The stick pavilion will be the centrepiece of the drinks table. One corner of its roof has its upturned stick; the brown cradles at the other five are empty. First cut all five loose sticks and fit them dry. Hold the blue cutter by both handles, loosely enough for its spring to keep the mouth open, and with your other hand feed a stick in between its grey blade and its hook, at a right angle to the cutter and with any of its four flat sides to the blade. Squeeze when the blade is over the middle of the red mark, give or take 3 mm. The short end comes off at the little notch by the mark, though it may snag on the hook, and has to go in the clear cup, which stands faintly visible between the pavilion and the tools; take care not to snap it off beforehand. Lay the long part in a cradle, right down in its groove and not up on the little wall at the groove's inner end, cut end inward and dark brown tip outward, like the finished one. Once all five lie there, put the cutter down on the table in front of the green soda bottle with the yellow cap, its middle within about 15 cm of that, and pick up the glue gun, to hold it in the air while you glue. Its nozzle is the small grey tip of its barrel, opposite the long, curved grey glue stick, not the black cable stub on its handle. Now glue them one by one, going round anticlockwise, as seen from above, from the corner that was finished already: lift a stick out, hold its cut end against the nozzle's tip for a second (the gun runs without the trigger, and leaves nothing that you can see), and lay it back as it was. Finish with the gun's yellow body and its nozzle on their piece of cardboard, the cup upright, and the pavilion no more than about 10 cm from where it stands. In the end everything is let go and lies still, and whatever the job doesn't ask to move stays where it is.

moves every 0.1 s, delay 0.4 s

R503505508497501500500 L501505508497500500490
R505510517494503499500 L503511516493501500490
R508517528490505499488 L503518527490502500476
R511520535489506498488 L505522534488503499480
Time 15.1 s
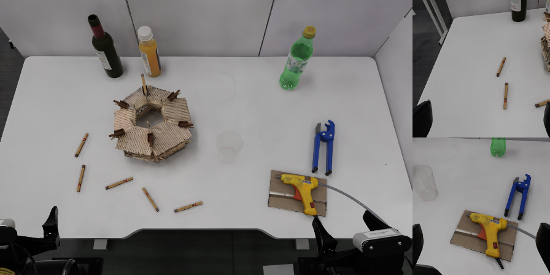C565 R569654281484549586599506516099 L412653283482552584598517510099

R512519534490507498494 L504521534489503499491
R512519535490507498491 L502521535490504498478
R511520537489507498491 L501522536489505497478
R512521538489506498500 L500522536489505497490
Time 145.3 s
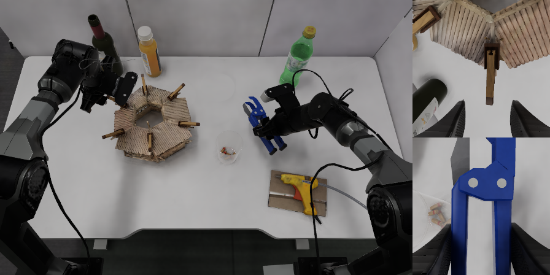C565 R541686347457586526582526550047 L436671364495597526462522410040

R523508518502490495500 L502492499500502494500
R523508517503489495500 L502492499500501496500
R525509520504487494500 L502492500
R526510521504486494500 L502493500
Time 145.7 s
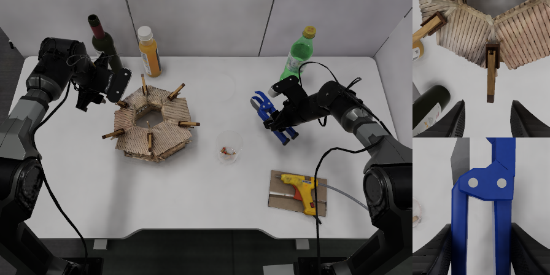C565 R549690355459588524577519562047 L436670364504597525462524411040

R526510519504486494500 L502493500
R522509515503487495500 L502495500
R518507512503489496500 L501496500
R514505509502491497500 L500498500
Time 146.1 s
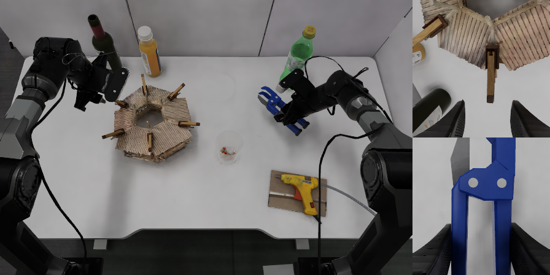C565 R557693363462590523569511572047 L436669364507597524461525411040

R511504506501493498500
R509503504501494498500
R507504503501495498500
R507504503501496498500
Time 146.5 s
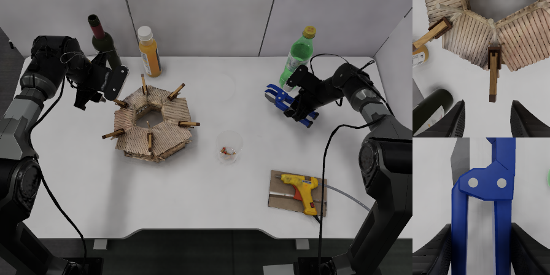C565 R565697369464591521559504581047 L437668364508597524462526411040

R507504503501496499500
R507504503501496499500
R507503503501496499500
R504502501
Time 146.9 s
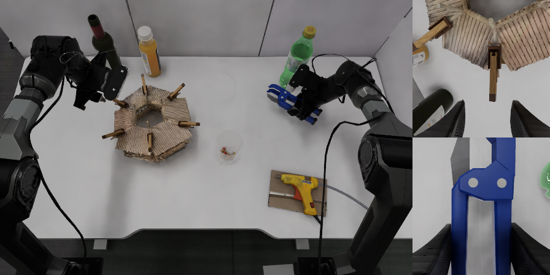C565 R567698371465591521553501585047 L437668364509597525462526411040

R503500499
R502499498
R501499498
R501499498
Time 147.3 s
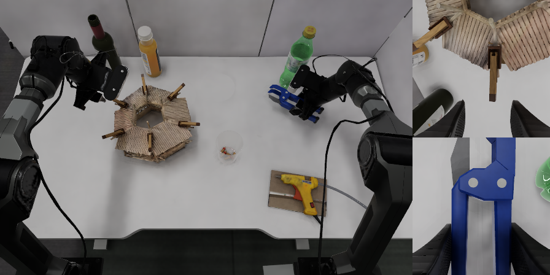C565 R569700372466592520549499587047 L437668364509597525462526411040

R501499498
R501499499
hold
hold
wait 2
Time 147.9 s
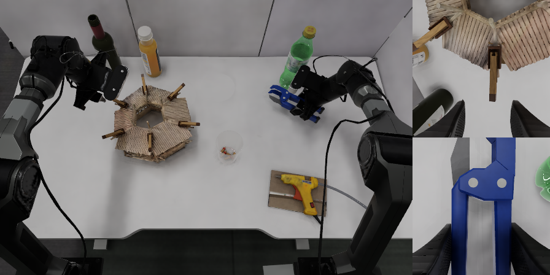C565 R569700372466592520548499587047 L437668364509597525462526411040

R499507500
R499516500
R499521501
R499525501
R499522502
R499518502
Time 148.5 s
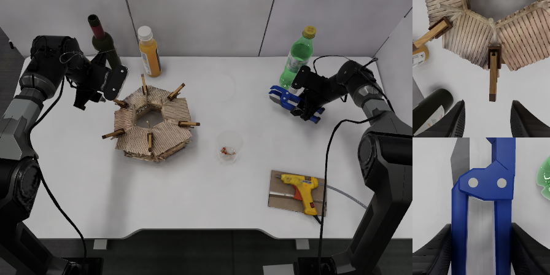C565 R570700372466592519548499588047 L437668364509597525462526411040

R500514502
R500512501
R500509501
R499507501
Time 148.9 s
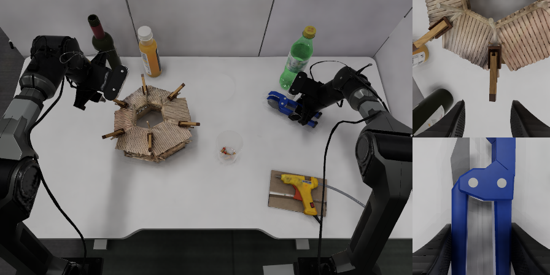C565 R569707371466592518547500588047 L437668364509597525462526411040

R499505501
R499504501
R499504501500502501521
R499504501500502501521
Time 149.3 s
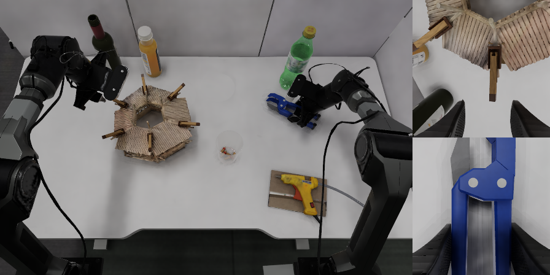C565 R570709371466592519547500588047 L437668364509597525462526411040

R499504501500502500510
R500504499
R500503499
R500502499
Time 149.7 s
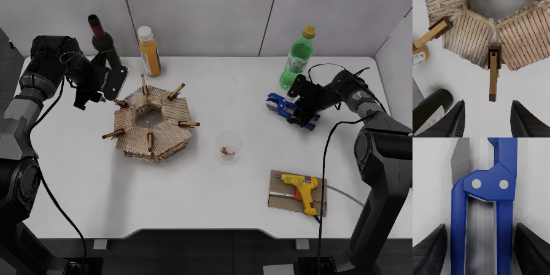C565 R569710372465592519548500588062 L437668364509597525462526411040

R500490499
R500478498
R498471488500497499500
R497466479500494498500
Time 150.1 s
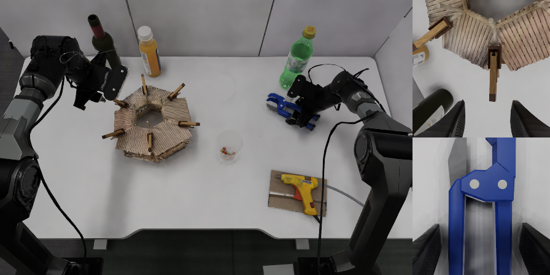C565 R569710372466592520548499588067 L437668364509597525462526411040

R496473467499492498500
R494483458498490497500
R493489453498489497500
R493492453499488497500
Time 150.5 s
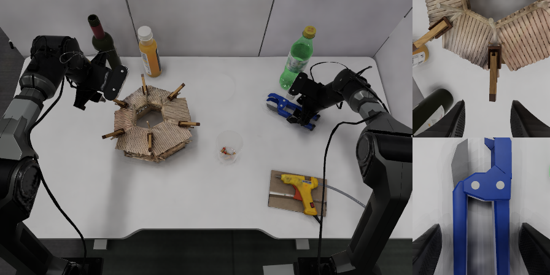C565 R569705371466592521549499587067 L437668364509597525462526411040

R493492455500489497500
R494492457501489496500
R495492458502489496505
R496493458502489496505
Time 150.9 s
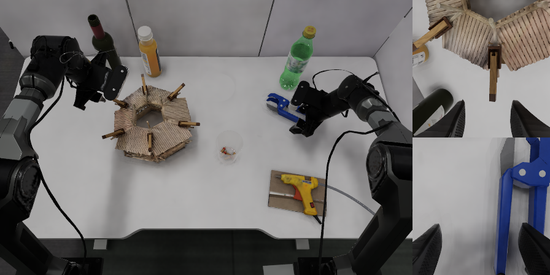C565 R568700357465593515543501590067 L437668364509597525462526411040

R497494457501489497500
R497496459501490497500
R497497463501491497500
R498498469501492497500
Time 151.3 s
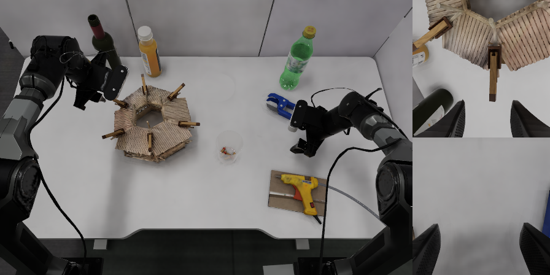C565 R565698342466593511534501594070 L437668364509597525462526411040

R499498475501493498500
R499498482501494498500
R499499486502494498500
R499501488502495498500
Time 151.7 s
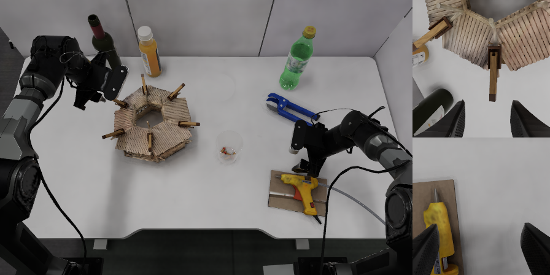C565 R564697328467594507526501597071 L437668364509597525462526411040

R499501489501495498500
R499501491501495499500
R499501491501496499500
R499501491501496499500
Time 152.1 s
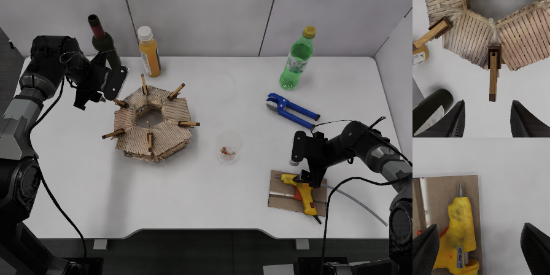C565 R563697322467594506522501598071 L437668364509597525462526411040

R499501491501496499500
R499500495501496499500
R499499497501497499500
R499498499
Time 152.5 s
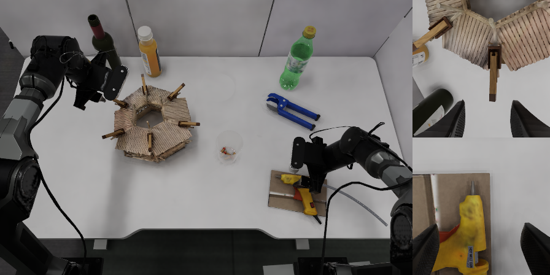C565 R563698319468595505519501598071 L437668364509597525462526411040

R499498499
R499498499
hold
hold
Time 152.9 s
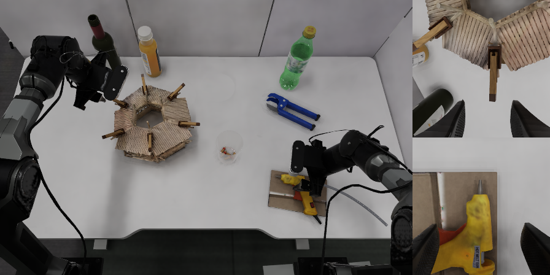C565 R563699317468595505518501598071 L437668364509597525462526411040

hold
hold
hold
R499509500500500500483 L501507500497500500489
R497516501500500500483 L501514500494500501489
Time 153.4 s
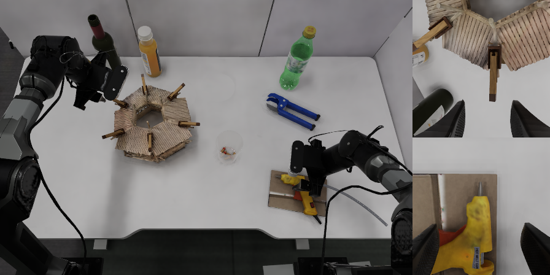C565 R562698317468595505517500599071 L437668364509597525462526411040

R497516501500499500491 L501514500494500501495
R496516501500500500490 L501517500494500501494
R495515501500501501491 L500517501495499501494
R495513501 L500514502496499501500
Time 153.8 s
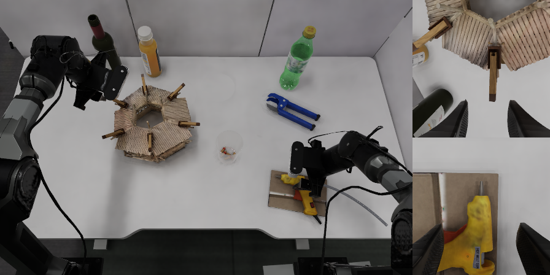C565 R563699317469595505516500599059 L437668364509597524462525411032

R495512501 L500512502497499501500
R496511502 L500511502
R496511501 L500511502
R496509500 L500510502
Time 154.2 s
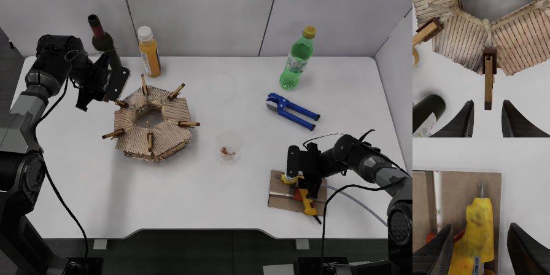C565 R562704317470595506515499599047 L437672364508598519461520410024

R496509500 L499509501
R496510500 L499508501
R496509500 L499508501
R497506500 L499508501
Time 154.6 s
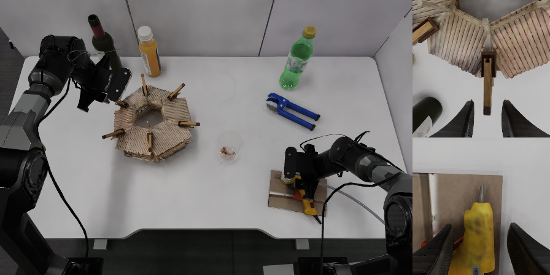C565 R561707318469595506515498599046 L437674364508598517462519410024

R498504500 L499508501
R498503499 L500506500
R498503499 L500504500
R498503499
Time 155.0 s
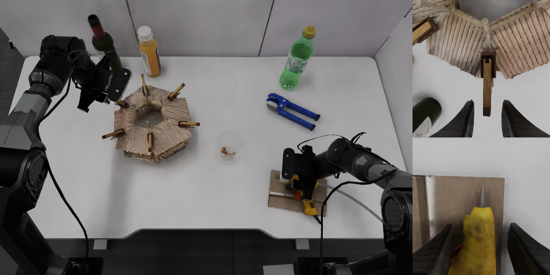C565 R560709318470595507515498599046 L437674364508598517462518409024

R499502500
hold
hold
hold
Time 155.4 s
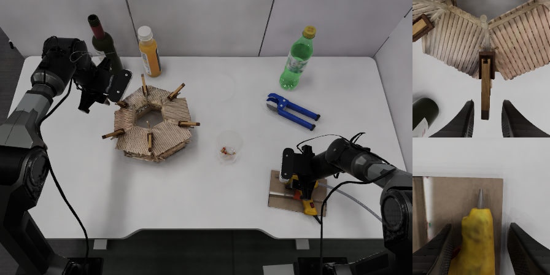C565 R560709318469595507516498599046 L437676364507598516462517409024

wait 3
R500500500500500500460 L500499500500500500476
R500500500500500500460 L500499500500500500476
R500500501500500500469 L500499500500500500491
R501500500500499500477 L500500500500500500495
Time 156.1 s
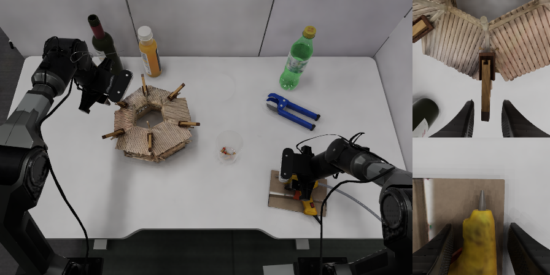C565 R560710318469595506516499599046 L437676364507598516462517409024

R501500500500499500477 L500500500500500500495
R500500500500500500477 L500500500500500500495
R500492500
R500483500
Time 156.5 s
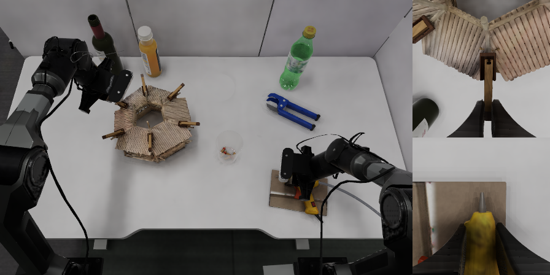C565 R560710318469595506516499599023 L437676364507598516462517409006

R496474503501501501490
R491468506502502502490
R483466512503504504490
R476466516504505506490
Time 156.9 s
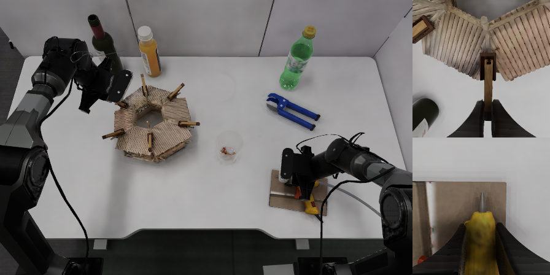C565 R560709318469595506516499599023 L437676364507598516462517409006

R477470515504505506490
R475470516504506506490
R473468517504506507490
R475470516504506507490
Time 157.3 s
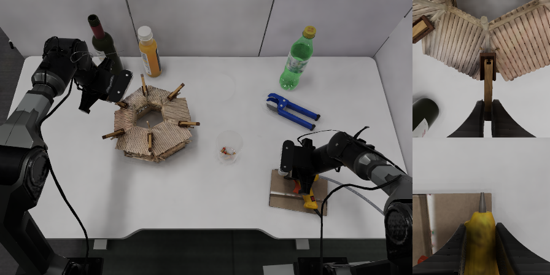C565 R557701321467594509518496598023 L437676364507598516462517409006

R474468517505506507490 L501493500
R472466518505506507490 L502487499
R474468516504505507490 L502484499
R471465518505506508490 L501475504505501498495
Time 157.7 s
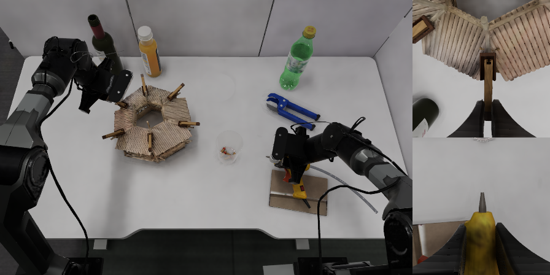C565 R549693327463591516523493597023 L437676364507598516462517409006

R468461521505506510490 L500465509510501495495
R466459522506507510490 L512462511512504491495
R467460521506507510490 L524464510513506487495
R473469516504506508490 L526472508511506488495
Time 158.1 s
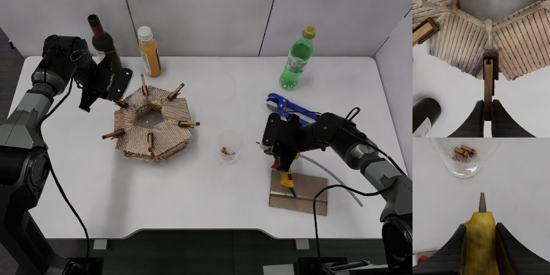C565 R542685333459588522528489595023 L437674364507598517462518409006

R479475513503504507490 L533480504508506489495
R483478512503504506490 L539488500505506490495
R483478512503504506490 L545492497503507489495
R487482509502504505490 L534493497503505492495
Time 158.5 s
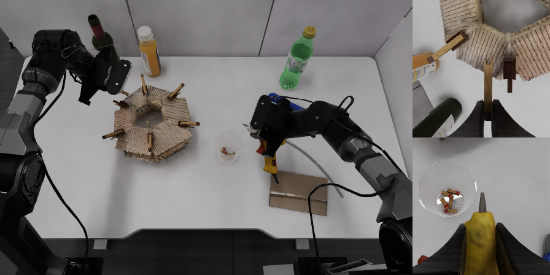C565 R532674340453583530534485593023 L442666367517595525461530413006

R492486506502503503490 L534494497502504493495
R496490504501502502490 L537495496502504493495
R497492503501502502490 L544495495502504492495
R498492503 L534497496502503494495
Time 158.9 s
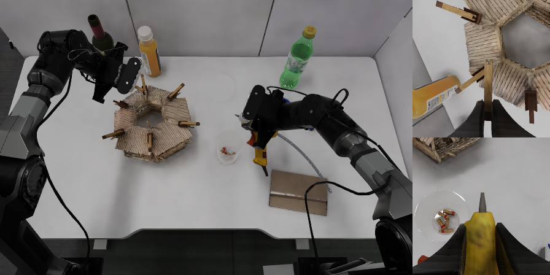C565 R527669344450580533537485592023 L453663367528592528459538417006

R498493502 L534497497502503494495
R499493502 L537498497502503493495
R499495501 L544498497502503492495
R500496501 L534498498502502494495
